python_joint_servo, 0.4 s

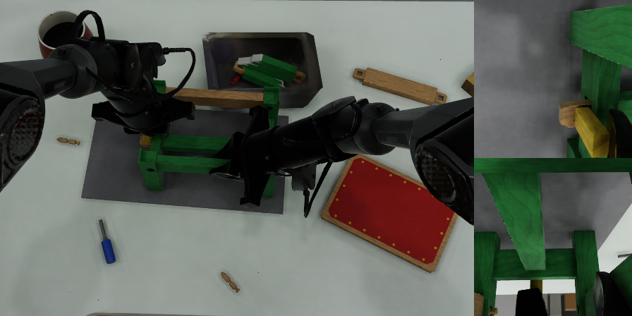R joints 30 143 -77 89 33 46, 343 54 88, 6 69 -72, -100 8 -1, 14. L joints -16 135 -80 -10 32 -7, 409 151 80, 12 -18 -98, -5 -98 17, 13. Camera -23 23 955, 40 1 -92, 2 -100 0
right.servo_j([0.520, 2.493, -1.349, 1.545, 0.574, 0.801])
right.gripper.move(0.014)
left.servo_j([-0.287, 2.365, -1.404, -0.182, 0.557, -0.116])
left.gripper.move(0.013)

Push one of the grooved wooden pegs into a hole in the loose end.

right.servo_j([0.524, 2.494, -1.339, 1.542, 0.573, 0.804])
right.gripper.move(0.000)
left.servo_j([-0.279, 2.342, -1.399, -0.189, 0.532, -0.112])
left.gripper.move(0.014)
